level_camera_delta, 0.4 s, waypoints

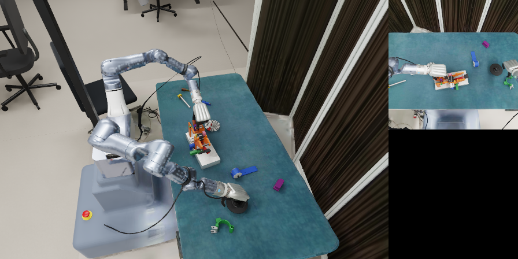R 160 1031 464, -25 96 11, 93 20 31, 59, tips -25 89 118, -39 137 135, -34 77 77, -48 82 64, -65 80 58. L -4 998 912, -37 92 -14, 36 0 -93, 13, tips -6 102 109, 12 112 144, 13 82 71, 32 78 72, 49 80 66. Camera 1142, -1 75 67, 100 1 0

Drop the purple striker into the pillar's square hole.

R500500500500499500504t500501499i500500500m500500500 L499504500500500500487t500500500i500500500
